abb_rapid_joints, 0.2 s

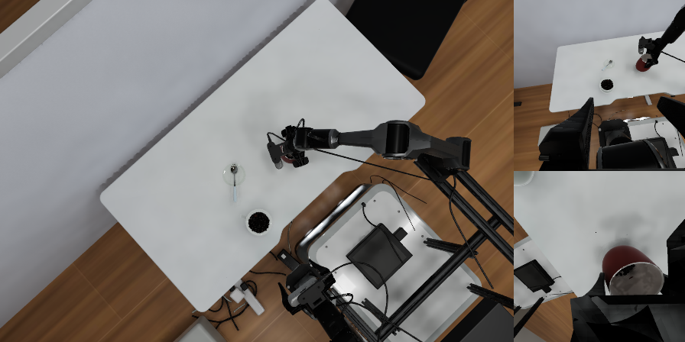R joints 45 143 -105 -1 59 -24, 361 13 95, -1 -1 -100, 92 -40 -1, 88. L joints 2 1 -28 -5 73 10, 89 294 360, 71 -5 -70, -12 -99 -5, 100. Camera 314 236 1364, 6 -6 -100, -68 -73 0
T_ROB_R: MoveAbsJ [44.6,142.8,-104.6,-1.1,59.2,-23.7], vmax, fine, tool0;
T_ROB_R: g_MoveTo 87.6;
T_ROB_L: MoveAbsJ [2.3,1.3,-27.7,-5.5,73.5,9.7], vmax, fine, tool0;
T_ROB_L: g_MoveTo 99.8;

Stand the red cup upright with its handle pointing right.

T_ROB_R: MoveAbsJ [47.7,143.4,-107.7,-0.6,60.5,-17.0], vmax, fine, tool0;
T_ROB_R: g_MoveTo 47.1;
